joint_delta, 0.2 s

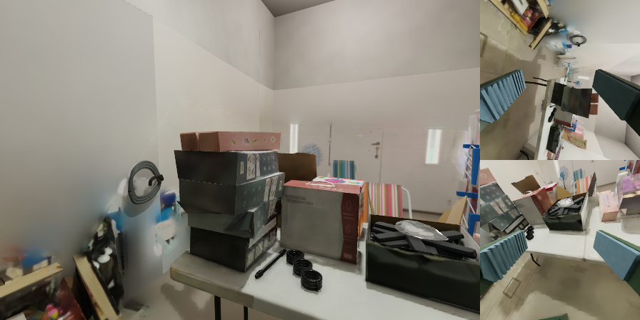R joints 137 20 -58 -134 110 85 72, 344 -475 251, 93 -2 -37, -14 -94 -30, 86. L joints -80 7 -14 -138 71 -105 31, 336 477 264, 94 1 -35, 35 2 94, 86. Torso joints 348. Base. Head 0 6. Camera 114 -2 424, 99 1 -10, 1 -100 0

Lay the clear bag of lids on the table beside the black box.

B510500511
